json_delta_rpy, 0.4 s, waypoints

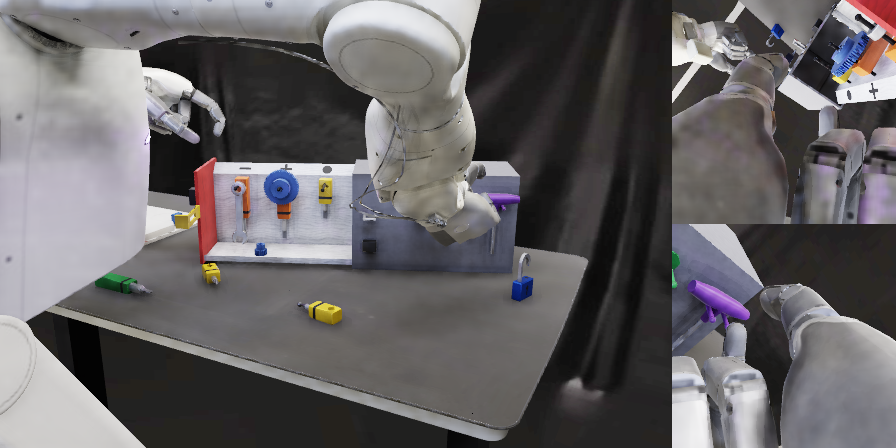R 497 -438 174, 97 18 16, -19 15 97, 24, tips -43 -83 196, -39 -112 194, -23 -77 97, -3 -80 91, 15 -86 82. L 406 16 229, 2 -66 -75, 100 -3 5, 44, tips -46 73 199, -45 125 199, -20 77 100, 0 78 93, 19 82 85. Camera -416 -695 397, 84 46 -29, 48 -87 0

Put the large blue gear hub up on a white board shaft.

{"right": {"position": {"x": 0.0, "y": 0.2, "z": 0.1}, "grip": 0.29, "thumb": {"thumb_x": 0.3, "thumb_y": -0.7, "thumb_z": -0.3}, "index": {"index_x": 0.2, "index_y": 0.6, "index_z": -0.2}, "middle": {"middle_x": 0.0, "middle_y": 0.0, "middle_z": 0.1}}, "left": {"position": {"x": -19.5, "y": -68.0, "z": -80.0}, "rotation": {"roll": 31.8, "pitch": -6.5, "yaw": -30.0}, "grip": 0.49, "thumb": {"thumb_x": 0.1, "thumb_y": 0.2, "thumb_z": 0.0}, "index": {"index_x": 0.1, "index_y": -0.3, "index_z": -0.1}}}
